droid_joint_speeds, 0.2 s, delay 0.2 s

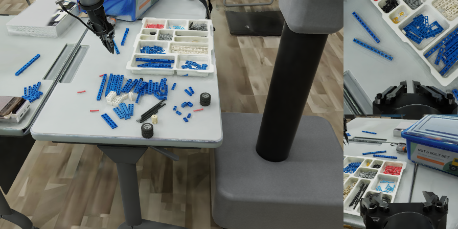R joints -125 68 70 136 31 -27 -25, 290 -334 122, 78 19 -60, 23 -97 -1, 88. L joints 147 81 -82 -49 -41 -13 63, 581 19 56, -14 -23 -96, -77 63 -4, 12. Camera 326 934 568, 5 -77 -64, -100 -7 0

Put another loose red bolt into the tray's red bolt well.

[0.00, 0.00, 0.00, 0.00, 0.00, 0.00, 0.00, 0.00, 0.11, 0.02, -0.11, 0.22, 0.22, -0.26, 0.13, 0.86]
